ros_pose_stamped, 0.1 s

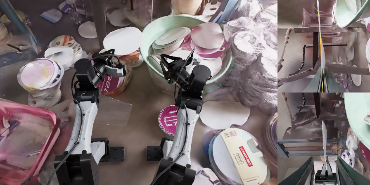R 302 -122 358, 82 57 0, -1 1 -100, 35. L 354 90 351, 90 -44 -1, -2 -3 -100, 4. Camera -157 -16 884, 50 -1 -86, -2 -100 0
right_pose: {position: {x: 0.3016, y: -0.1221, z: 0.3578}, orientation: {x: -0.625, y: 0.333, z: -0.322, w: 0.628}}
right_gripper: {position: 0.0353}
left_pose: {position: {x: 0.3543, y: 0.0897, z: 0.3508}, orientation: {x: -0.388, y: 0.595, z: -0.603, w: 0.363}}
left_gripper: {position: 0.0042}

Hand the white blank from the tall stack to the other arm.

right_pose: {position: {x: 0.3017, y: -0.1221, z: 0.3578}, orientation: {x: -0.626, y: 0.332, z: -0.322, w: 0.628}}
right_gripper: {position: 0.0354}
left_pose: {position: {x: 0.3562, y: 0.0596, z: 0.3545}, orientation: {x: -0.344, y: 0.622, z: -0.619, w: 0.334}}
left_gripper: {position: 0.0000}
